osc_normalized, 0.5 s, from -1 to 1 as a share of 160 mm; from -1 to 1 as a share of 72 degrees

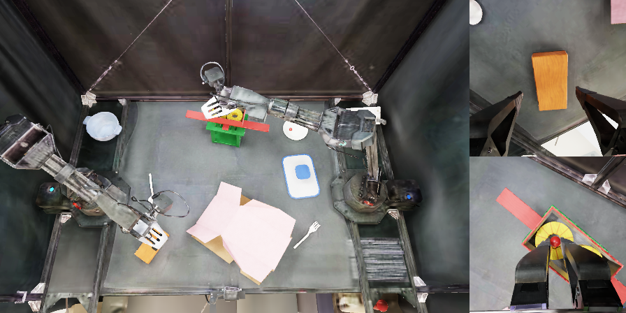R 260 38 187, 42 25 -87, 49 -87 0, 11. L -142 259 73, 1 1 -100, -58 -81 -1, 69. Camera -308 4 1033, 42 -2 -91, -2 -100 1

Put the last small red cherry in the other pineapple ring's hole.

[-0.007, -0.003, -0.001, -0.010, 0.000, -0.001, 0.29, 0.000, 0.000, 0.000, 0.000, 0.000, 0.000, -0.90]
